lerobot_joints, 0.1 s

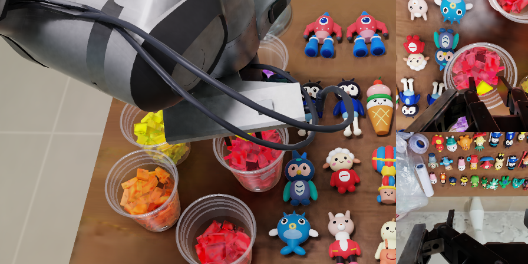R joints -2 -64 -8 -160 -5 126 -6, 346 -365 401, 48 -2 -88, 0 100 -2, 88. L joints 4 2 -27 -148 2 150 -37, 407 129 97, 0 0 -100, -20 98 0, 34. Camera 9 -16 754, 50 25 -83, 14 -97 -21
{"right_j1.pos": -2.4, "right_j2.pos": -63.9, "right_j3.pos": -7.9, "right_j4.pos": -159.7, "right_j5.pos": -5.1, "right_j6.pos": 125.5, "right_j7.pos": -6.3, "right_grip.pos": 100, "left_j1.pos": 4.2, "left_j2.pos": 1.8, "left_j3.pos": -27.0, "left_j4.pos": -148.0, "left_j5.pos": 2.3, "left_j6.pos": 149.8, "left_j7.pos": -36.8, "left_grip.pos": 38}

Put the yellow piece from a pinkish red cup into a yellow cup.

{"right_j1.pos": -2.4, "right_j2.pos": -63.9, "right_j3.pos": -7.9, "right_j4.pos": -159.7, "right_j5.pos": -5.1, "right_j6.pos": 125.5, "right_j7.pos": -6.3, "right_grip.pos": 100, "left_j1.pos": 4.2, "left_j2.pos": 1.9, "left_j3.pos": -27.0, "left_j4.pos": -147.9, "left_j5.pos": 2.4, "left_j6.pos": 150.1, "left_j7.pos": -36.8, "left_grip.pos": 39}
